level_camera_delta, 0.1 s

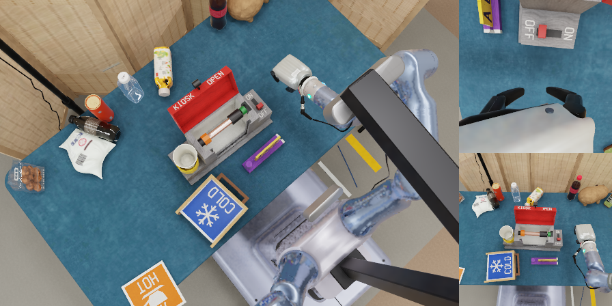R 182 1124 481, 0 100 0, -69 0 72, 33, tips -2 74 130, 0 129 137, -11 89 83, -29 88 79, -49 93 78. L -217 1288 -250, -54 5 84, 2 100 -4, 3, tips 7 80 130, 10 109 135, 16 85 84, 33 86 78, 51 92 73. Camera 1292, 1 98 22, 100 -1 0

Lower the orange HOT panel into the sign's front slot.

R500500500500500500498t500500500i500500500r500500500 L490477511500500500497r500500500l500500500
